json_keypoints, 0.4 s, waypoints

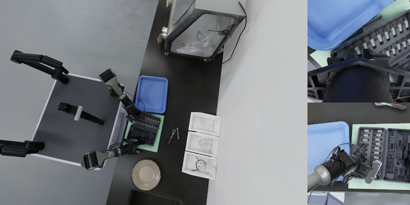R 267 -74 30, 3 35 -94, 100 5 5, 0. L 258 117 47, 30 -8 -95, 82 -48 30, 17. Camera 400 -88 1337, -4 25 -97, 98 20 1
{"right": {"points": [263.5, -116.7, 142.4, 257.4, -74.9, 29.6, 277.4, -73.9, 30.7]}, "left": {"points": [221.7, 125.8, 161.6, 272.7, 108.0, 52.9, 242.5, 125.5, 42.0]}}

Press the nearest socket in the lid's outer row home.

{"right": {"points": [262.2, -116.4, 132.2, 254.0, -76.5, 18.9, 274.0, -75.6, 19.5]}, "left": {"points": [223.2, 124.9, 155.3, 274.4, 106.2, 46.8, 244.5, 124.1, 35.8]}}
